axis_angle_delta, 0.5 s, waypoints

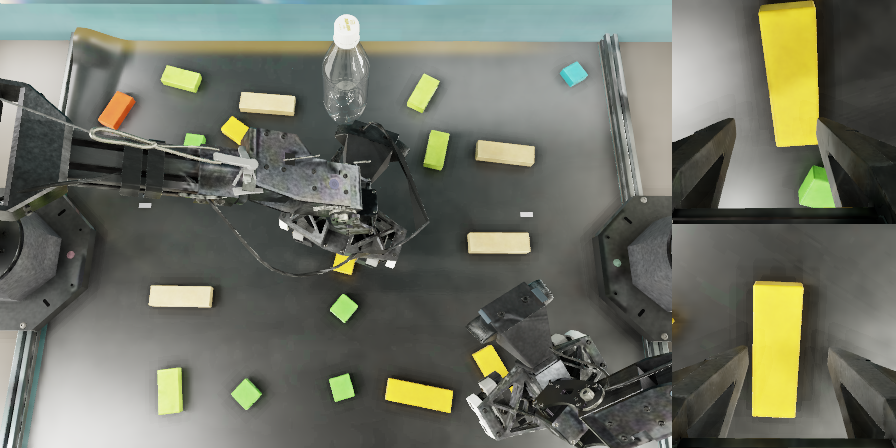R -142 -216 43, 17 10 -98, 53 -85 1, 42. L 23 2 40, 0 1 -100, -33 -94 -1, 43. Camera -134 0 704, 27 1 -96, 2 -100 -1

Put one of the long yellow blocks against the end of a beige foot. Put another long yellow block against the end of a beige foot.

right position: -1.0 0.4 -0.1; rotation: 0.22 -0.23 -0.95 3.1; gripper: 4.3
left position: 1.2 -1.4 0.4; rotation: -0.20 -0.09 0.98 4.8; gripper: 4.4
